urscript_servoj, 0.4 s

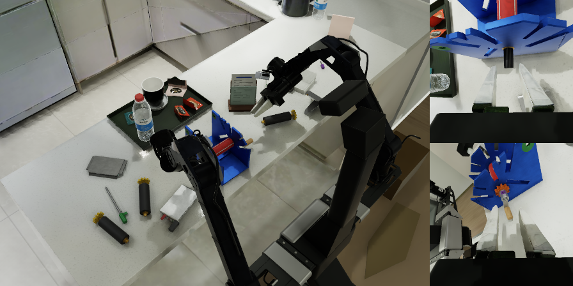R joints -1 135 -84 23 65 -42, 422 -169 125, 11 91 -39, 81 -31 -50, 30. L joints -16 128 -78 11 -35 78, 419 123 103, 20 -66 -72, -95 6 -31, 33. Camera -235 649 1148, 48 -45 -75, -69 -73 0
servoj([-0.0087, 2.3500, -1.4676, 0.3965, 1.1383, -0.7247]) # right
rq_move(178) # right
servoj([-0.2711, 2.2280, -1.3565, 0.1948, -0.6064, 1.3529]) # left
rq_move(170) # left

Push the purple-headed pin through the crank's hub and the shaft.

servoj([-0.1382, 2.2755, -1.3587, 0.3441, 1.0449, -0.6527]) # right
rq_move(179) # right
rq_move(166) # left
